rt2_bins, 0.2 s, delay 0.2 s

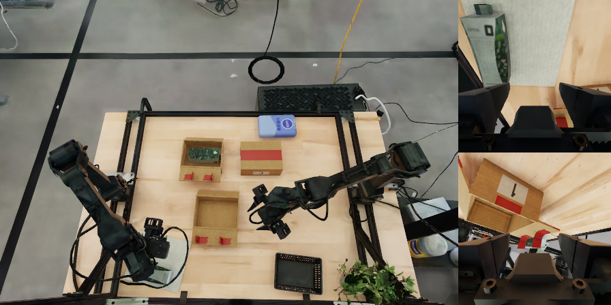R -110 -50 114, -24 69 -68, -85 -49 -19, 60. L -214 272 98, -4 -24 -97, 99 -16 0, 68. Camera -290 16 1059, 41 2 -91, 1 -100 -2

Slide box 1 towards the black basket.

0 119 107 129 101 109 171 134 165 109 128 128 128 134 39
